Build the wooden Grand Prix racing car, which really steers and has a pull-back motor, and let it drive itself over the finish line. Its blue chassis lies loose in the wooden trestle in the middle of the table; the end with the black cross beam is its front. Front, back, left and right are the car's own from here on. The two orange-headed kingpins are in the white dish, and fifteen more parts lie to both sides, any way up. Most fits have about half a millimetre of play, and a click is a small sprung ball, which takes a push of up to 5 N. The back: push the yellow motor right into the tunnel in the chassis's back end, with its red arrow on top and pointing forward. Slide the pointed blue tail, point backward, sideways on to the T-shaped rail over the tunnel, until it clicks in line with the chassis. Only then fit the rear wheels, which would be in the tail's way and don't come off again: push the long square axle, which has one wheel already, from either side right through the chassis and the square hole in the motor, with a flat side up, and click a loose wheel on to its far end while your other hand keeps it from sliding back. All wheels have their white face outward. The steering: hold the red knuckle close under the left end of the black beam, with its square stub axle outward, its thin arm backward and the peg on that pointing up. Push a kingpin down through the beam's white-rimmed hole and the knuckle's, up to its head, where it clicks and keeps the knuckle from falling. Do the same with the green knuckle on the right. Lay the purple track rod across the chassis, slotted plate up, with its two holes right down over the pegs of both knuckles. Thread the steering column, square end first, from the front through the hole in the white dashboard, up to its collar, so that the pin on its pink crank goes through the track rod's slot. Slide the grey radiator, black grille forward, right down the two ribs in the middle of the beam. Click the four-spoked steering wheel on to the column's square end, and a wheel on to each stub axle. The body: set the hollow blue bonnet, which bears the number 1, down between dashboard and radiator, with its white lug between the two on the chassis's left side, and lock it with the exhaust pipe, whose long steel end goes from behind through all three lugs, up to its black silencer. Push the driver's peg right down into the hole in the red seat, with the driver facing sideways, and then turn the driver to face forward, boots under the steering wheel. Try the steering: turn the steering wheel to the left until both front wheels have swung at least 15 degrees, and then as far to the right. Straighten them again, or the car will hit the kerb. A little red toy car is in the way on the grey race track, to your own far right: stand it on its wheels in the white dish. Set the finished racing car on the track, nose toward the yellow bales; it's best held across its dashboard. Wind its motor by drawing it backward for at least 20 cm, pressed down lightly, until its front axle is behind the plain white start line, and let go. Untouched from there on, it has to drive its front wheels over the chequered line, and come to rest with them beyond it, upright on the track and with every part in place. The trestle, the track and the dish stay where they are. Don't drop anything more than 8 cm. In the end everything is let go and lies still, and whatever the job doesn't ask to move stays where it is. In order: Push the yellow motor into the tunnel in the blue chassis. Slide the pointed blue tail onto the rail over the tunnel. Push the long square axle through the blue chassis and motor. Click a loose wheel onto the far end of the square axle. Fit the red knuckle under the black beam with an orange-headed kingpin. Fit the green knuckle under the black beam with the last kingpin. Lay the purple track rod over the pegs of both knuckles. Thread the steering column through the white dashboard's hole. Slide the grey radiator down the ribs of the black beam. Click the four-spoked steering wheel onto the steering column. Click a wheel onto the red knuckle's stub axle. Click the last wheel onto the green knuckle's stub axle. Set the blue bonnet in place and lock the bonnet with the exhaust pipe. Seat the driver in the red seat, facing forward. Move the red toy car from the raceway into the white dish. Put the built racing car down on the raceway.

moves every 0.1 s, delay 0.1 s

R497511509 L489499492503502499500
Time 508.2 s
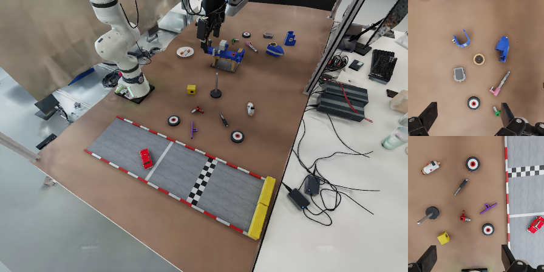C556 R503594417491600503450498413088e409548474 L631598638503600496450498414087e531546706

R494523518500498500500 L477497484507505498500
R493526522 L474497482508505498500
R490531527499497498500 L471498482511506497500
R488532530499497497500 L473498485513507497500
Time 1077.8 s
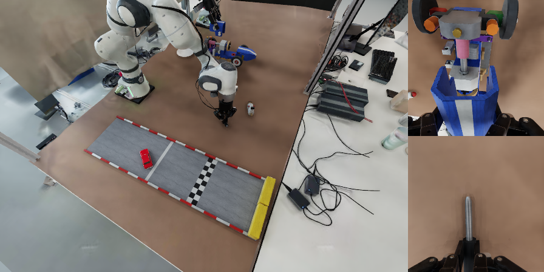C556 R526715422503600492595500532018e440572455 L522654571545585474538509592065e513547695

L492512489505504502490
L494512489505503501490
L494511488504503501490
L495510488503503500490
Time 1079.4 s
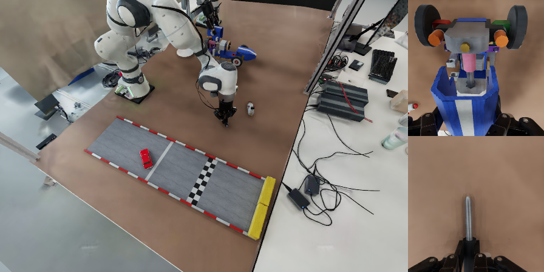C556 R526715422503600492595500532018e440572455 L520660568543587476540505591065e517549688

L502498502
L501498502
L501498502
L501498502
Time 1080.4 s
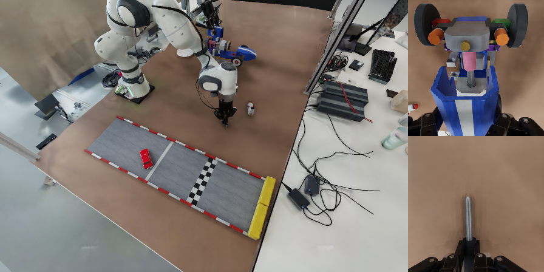C556 R526715422503600492595500532018e440572455 L520659568543587476541505591065e517549688

L500500503
L500501503
L500502503
L500502503
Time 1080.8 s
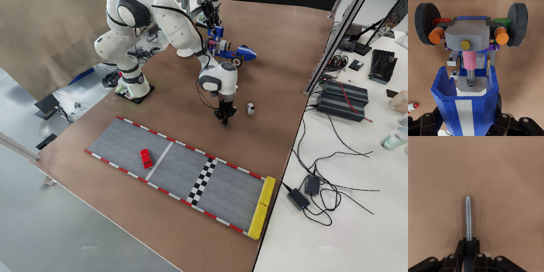C556 R526715422503600492595500532018e440572455 L520659568543587476541505591065e517549688

L500501502
hold
hold
hold
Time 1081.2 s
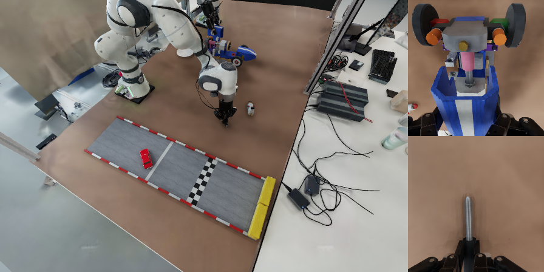C556 R526715422503600492595500532018e440572455 L520659568543587476541505591065e517549688

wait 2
L499503498502500500490
L498506497503500499490
L498508496504500498490
L496510493505501498490
L495511491504501498490
L496510489503501499490
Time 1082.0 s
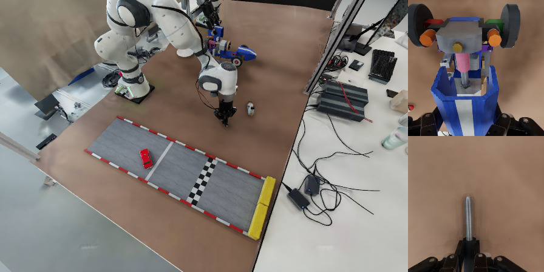C556 R526715422503600492595500532018e440572455 L520661570545587479540501592065e517550688

L497508488
L498506488
L498504488
L498503489
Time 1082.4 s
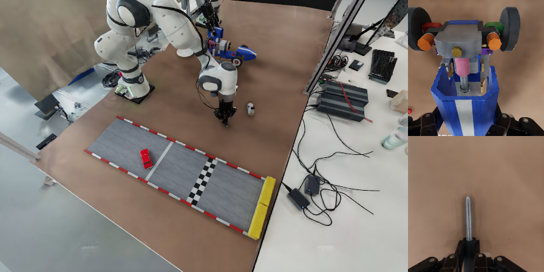C556 R526715422503600492595500532018e440572455 L520662570545587480541500591065e518550686

L498503490
L498503493
L499502496
hold
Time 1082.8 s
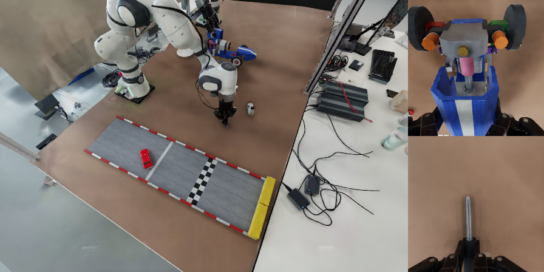C556 R526715422503600492595500532018e440572455 L519663567545587481542499591065e519551684

hold
L501498501
L501498502
L501498502
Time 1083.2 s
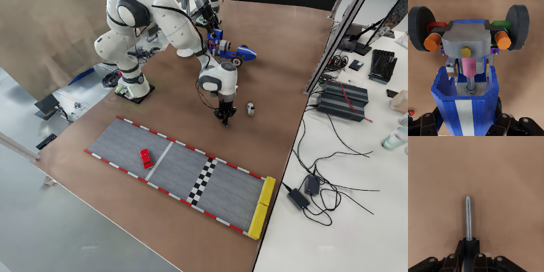C556 R526715422503600492595500532018e440572455 L519663567545587481541499591065e519552683

L501498502
L501498502
L501498502
L501498502
L501498502
L501499502
L501499502
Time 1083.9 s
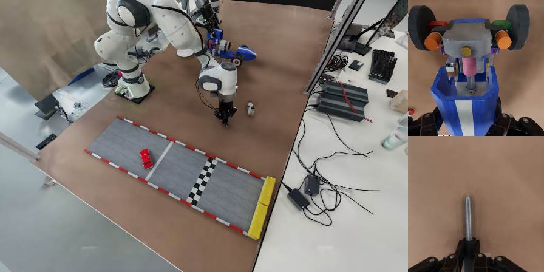C556 R526715422503600492595500532018e440572455 L519663567545587480541499591065e519552683

L501500502
L500501502
L500501503
L500501502
hold
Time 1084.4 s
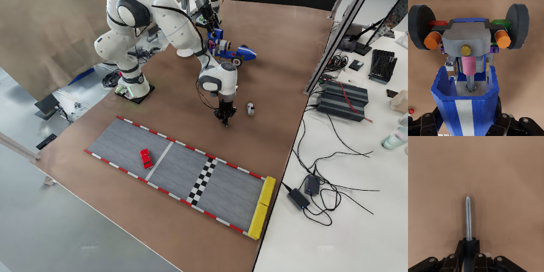C556 R526715422503600492595500532018e440572455 L520663567545587480541499591065e519552683

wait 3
L500499499
L500497499
L500499499
L500501499
L500502499
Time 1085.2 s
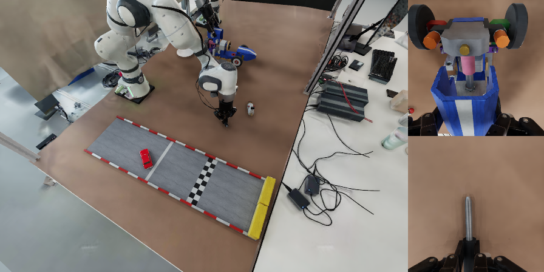C556 R526715422503600492595500532018e440572455 L520662567546587480541499591065e519551684

L500502499
L499502499
L499502499
L499502499
L499502499
L499502499
L499502499
L499502499
L499502499
L499502499
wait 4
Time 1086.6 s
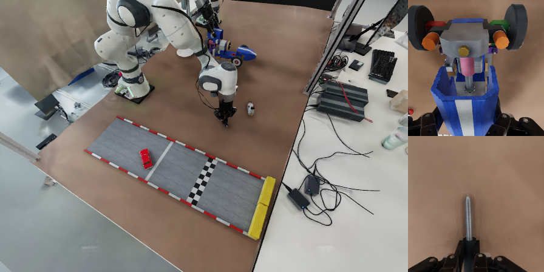C556 R526715422503600492595500532018e440572455 L520663567546587481541499591065e519552683

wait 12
L500503500
L500506500
L500507499
L500509499
L500510499
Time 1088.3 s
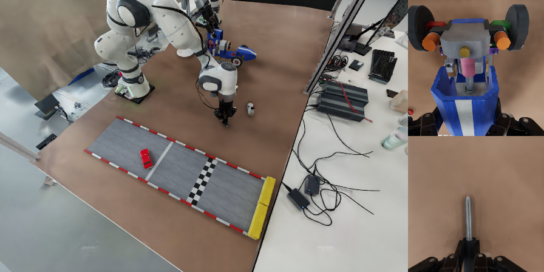C556 R526715422503600492595500532018e440572455 L520664567546587481541499591065e519552682

L500508499
L500508499
L500509500
L500507500
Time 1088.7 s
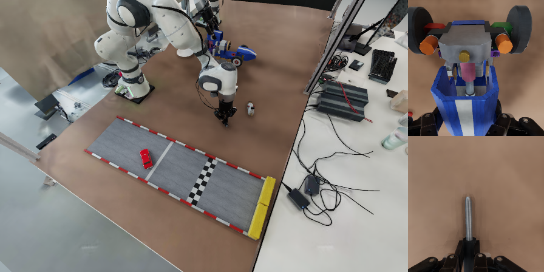C556 R526715422503600492595500532018e440572455 L519666567545587481541499591065e520553681

L500508500
L500509500
L501508500
L501509500
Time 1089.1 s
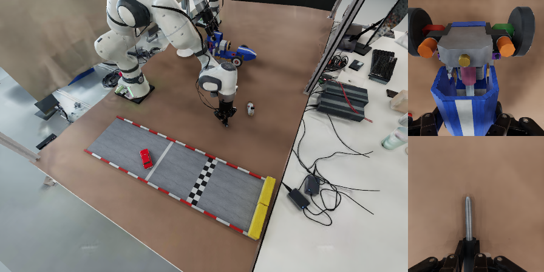C556 R526715422503600492595500532018e440572455 L519669567545587481541499591065e521553680

L501510500
L501508500
L501506500
L500504501
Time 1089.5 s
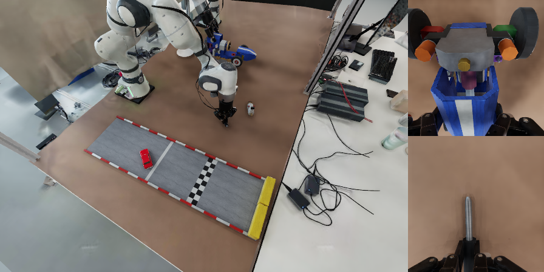C556 R526715422503600492595500532018e440572455 L520670567546587481541499591065e521554679

L500503501
L500502501
L500502501
hold
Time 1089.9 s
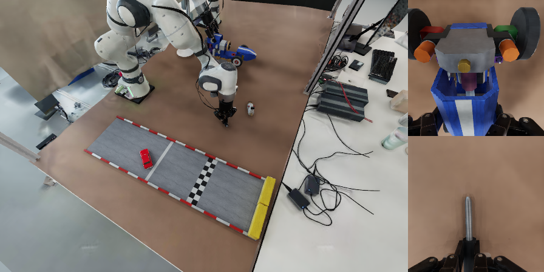C556 R526715422503600492595500532018e440572455 L520671566545587481541499591065e521554678

hold
hold
hold
hold
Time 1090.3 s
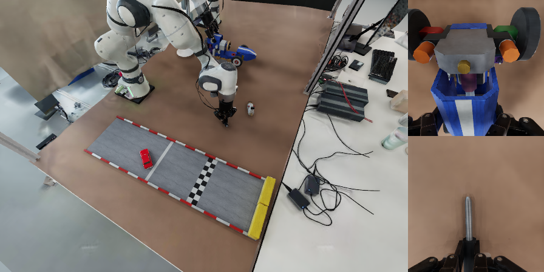C556 R526715422503600492595500532018e440572455 L520671567545587480541499591065e521554678

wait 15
L500501501
L500503501
L500505501
L499507501
L499510500
L498512499
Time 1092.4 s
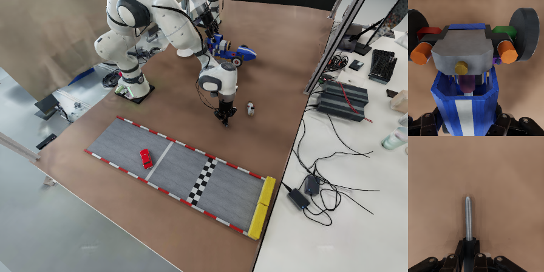C556 R526715422503600492595500532018e440572455 L520672567546587480541499591065e521554678

L498512498
L497513497
L497515496
L497515496
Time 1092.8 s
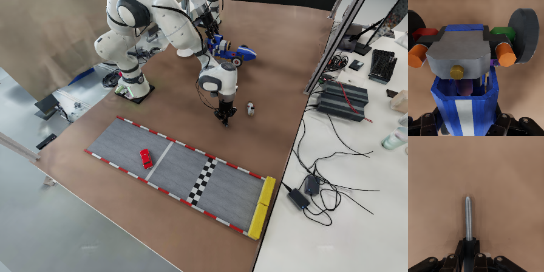C556 R526715422503600492595500532018e440572455 L520673568546586480541499591065e521554678

L496516495
L496517495
L496516495
L496517495
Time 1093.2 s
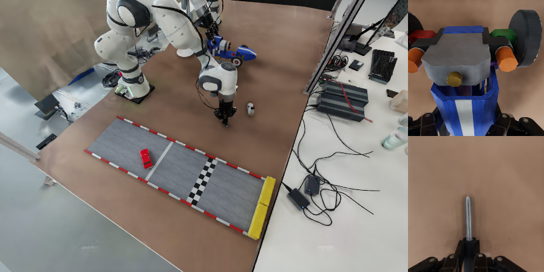C556 R526715422503600492595500532018e440572455 L520676568547586480541499591065e522555677

L495518495
L495519495
L495522496502501503490
L495525497503500503490
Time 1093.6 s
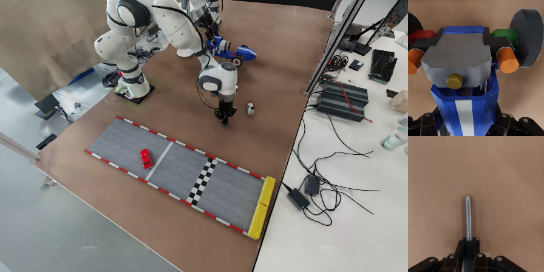C556 R526715422503600492595500532018e440572455 L520676568547586479541499591065e522555677

L494528498503500504490
L500500500500500500490
hold
hold
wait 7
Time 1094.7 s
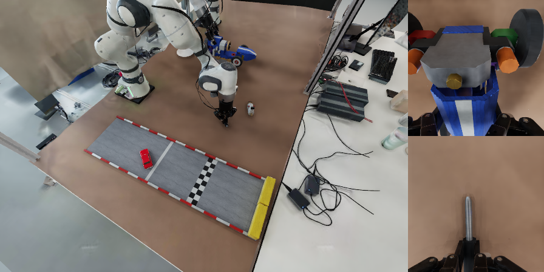C556 R526715422503600492595500532018e440572455 L520676568547585479541500591065e522555677

hold
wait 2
L500496499
L500492500
L500487500
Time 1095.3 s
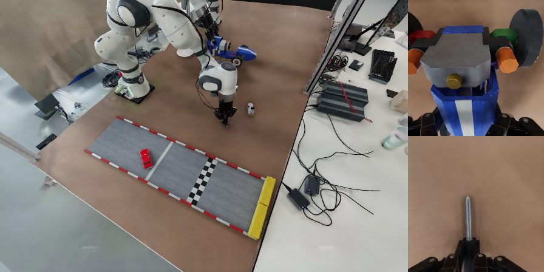C556 R526715422503600492595500532018e440572455 L520675568547586479541500591065e522555677

L500483500
L498483497501500501490
L497484495502500502490
L498488497503500502490
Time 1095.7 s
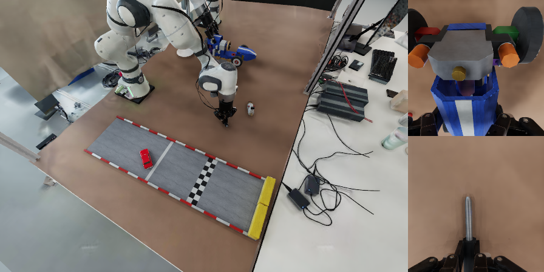C556 R526715422503600492595500532018e440572455 L520672567547585477542501591065e521554679

L498491497503500502490
L499494498503500502490
L499495499503499502490
L499496499503499501490
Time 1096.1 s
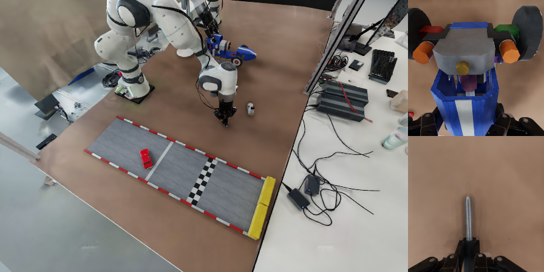C556 R526715422503600492595500532018e440572455 L520671567547586477542501591065e521554679

L499496499503500501490
L499496499
L499497499
hold
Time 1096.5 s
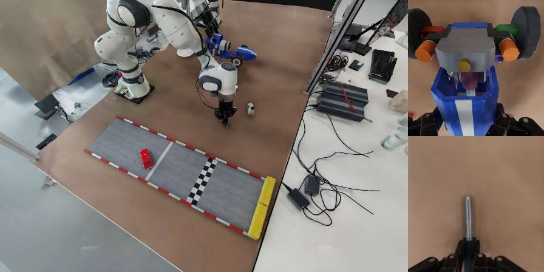C556 R526715422503600492595500532018e440572455 L519670566545587479542500591065e521554679

hold
L502501500
L502502500
L501502500
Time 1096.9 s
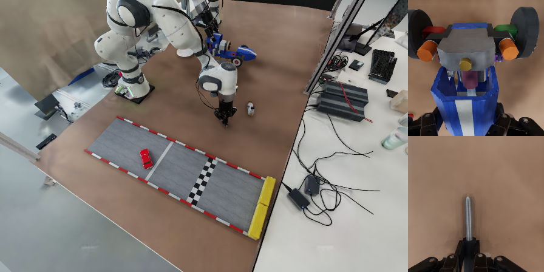C556 R526715422503600492595500532018e440572455 L519670566546587480542499591065e521554679

hold
hold
hold
hold
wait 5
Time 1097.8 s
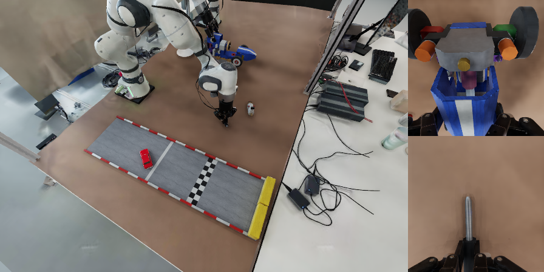C556 R526715422503600492595500532018e440572455 L520670567546587480542499591065e521554679

hold
L500502500
L501505501500499500490
L501505501
L501504501
L500502501
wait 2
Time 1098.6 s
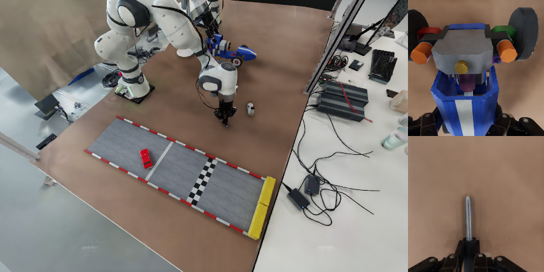C556 R526715422503600492595500532018e440572455 L520671567546587481541498591065e522554678

hold
L500501500
L500503499
L500505499
L500507499
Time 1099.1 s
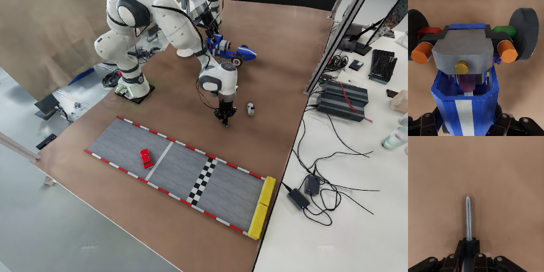C556 R526715422503600492595500532018e440572455 L520672567546587481541499591065e522554678

L499509499
L499511499
L499510499
L499511499
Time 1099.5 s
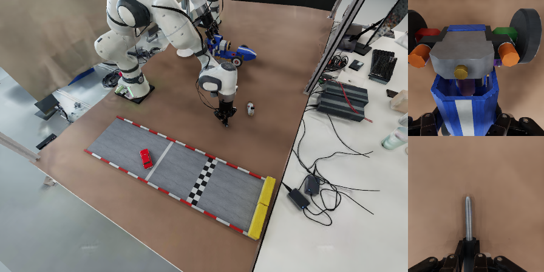C556 R526715422503600492595500532018e440572455 L520674567546587481541498591065e522555677

L499511499
L498510498499501501490
L498510498
L498511498
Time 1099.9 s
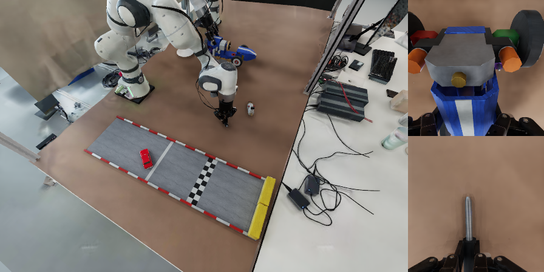C556 R526715422503600492595500532018e440572455 L520676567546587481541498591065e523556676

L498512498
L498514498
L498516499
L498516499
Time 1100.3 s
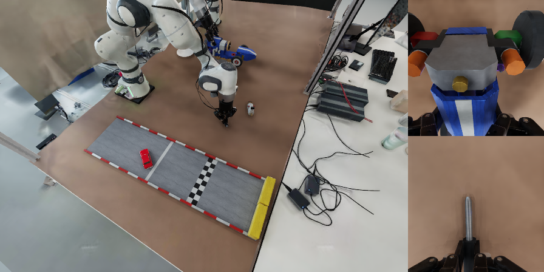C556 R526715422503600492595500532018e440572455 L520677567547586481541499591065e523557675

L498517501
L498517503501501502490
L498517504502500503490
L498514504502500503490
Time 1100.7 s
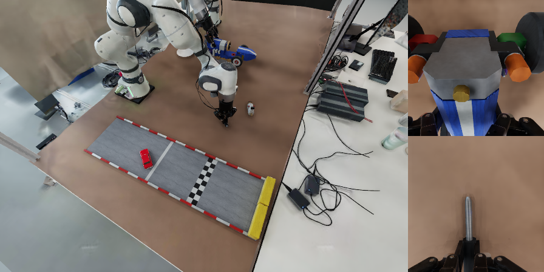C556 R526715422503600492595500532018e440572455 L519680566546586481541498591065e524557673

L498512505
L498512504
L498512505
L498512504
L498512504
L498512505
L498512504
L499506502501500501490
L500501500500500500490
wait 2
L500501500500500500514
L500501500500500500511
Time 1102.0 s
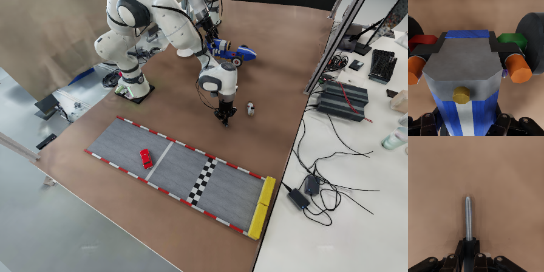C556 R526715422503600492595500532018e440572455 L520680566546586481541498591065e524558673

L500501500500500500511
L500500500500500500506
hold
hold
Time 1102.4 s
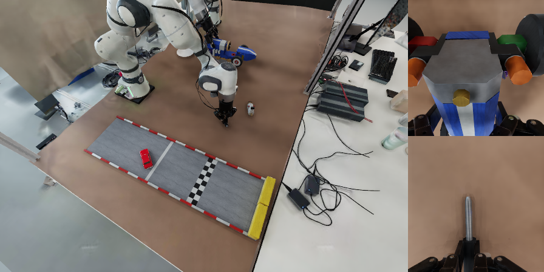C556 R526715422503600492595500532018e440572455 L519680566546586481541499591076e523557674

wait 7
L493485504
L484470507
L478460511503500506500
L475455515505500511500
L478460517508500517500
L482468517510501520500
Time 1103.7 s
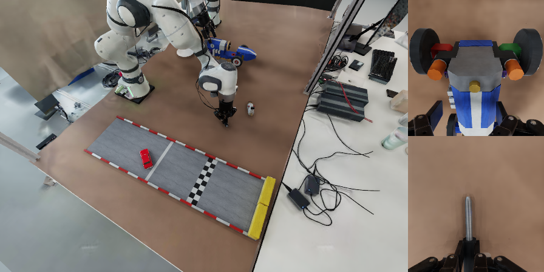C556 R526715422503600492595500532018e440572455 L511669568539591484540500592076e522554678

L482478517511501523500
L481485515510501523500
L484491511508501518500
L485497510507502517500
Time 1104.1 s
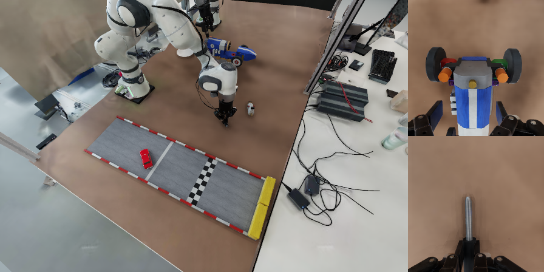C556 R526715422503600492595500532018e440572455 L507664571518598493539500592076e522552683

L484501510507502516500
L486502508506501514500
L490505505504501510500
L493508503503501507500
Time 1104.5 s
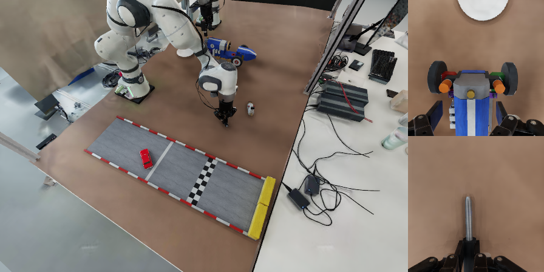C556 R526715422503600492595500532018e440572455 L504665573507600497539500592076e524552683

L493509502503501506500
L493510501502501506500
L494510500502501506500
L495507499501501506500
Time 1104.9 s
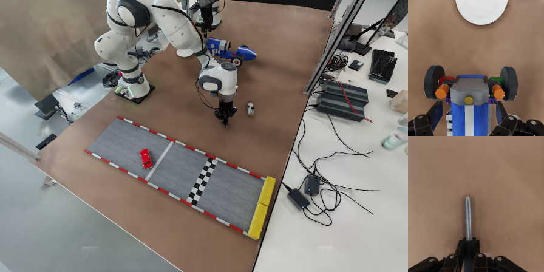C556 R526715422503600492595500532018e440572455 L503668574505600500539499592076e525553682

L495504498500501505500e501501498
L495501498500501504500
L496500497499501504500
L496499497499501503500
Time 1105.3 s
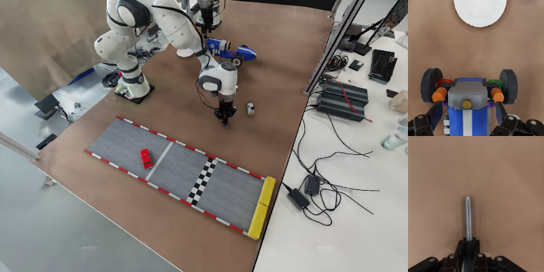C556 R526715422503600492595500532018e440572455 L503669575503600501539498592076e526553681

L496499496499501503500
L497499496
L498499497
hold
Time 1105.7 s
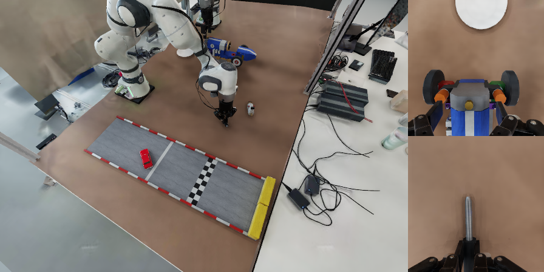C556 R526715422503600492595500532018e440572455 L502669574500600500540499592076e526553681

hold
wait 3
L501505501
L501510501
L501510502
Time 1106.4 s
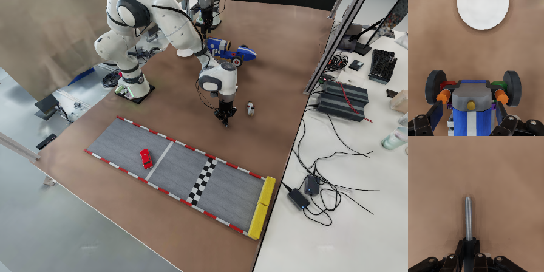C556 R526715422503600492595500532018e440572455 L502669574500600500540500592076e526554681

L501513502
L501515502
L501516502
L501514502
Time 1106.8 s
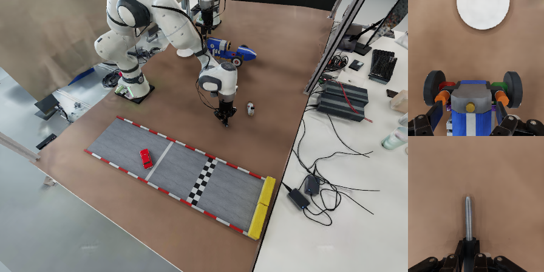C556 R526715422503600492595500532018e440572455 L502671574499600500540500592076e526554680

L501513501
L502512501
L502513500
L503513500
